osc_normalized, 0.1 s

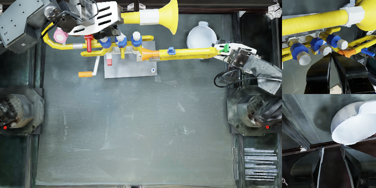R 257 -331 99, 54 3 -84, 10 99 11, 30. L 214 51 308, 12 -51 -85, 3 -86 52, 0. Camera 1 -5 857, 8 -2 -100, 0 -100 2

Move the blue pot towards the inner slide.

[0.000, 0.000, 0.000, 0.000, 0.000, 0.000, 0.04, 0.000, 0.000, 0.000, 0.000, 0.000, 0.000, 1.00]
